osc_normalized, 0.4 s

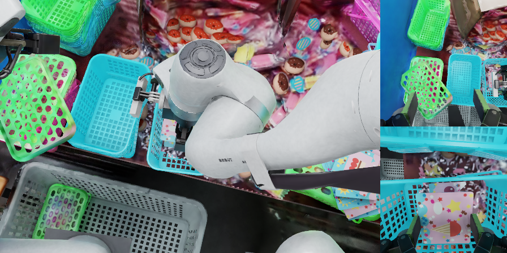R 335 44 74, -2 11 -99, 100 -3 -2, 80. L 350 292 389, 47 1 -88, 0 -100 -1, 87. Camera 68 -4 954, 29 3 -96, 12 -99 0

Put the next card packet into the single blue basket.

[-0.001, 0.002, -0.147, -0.006, -0.001, -0.005, -0.59, 0.000, 0.000, 0.000, 0.000, 0.000, 0.000, -1.00]
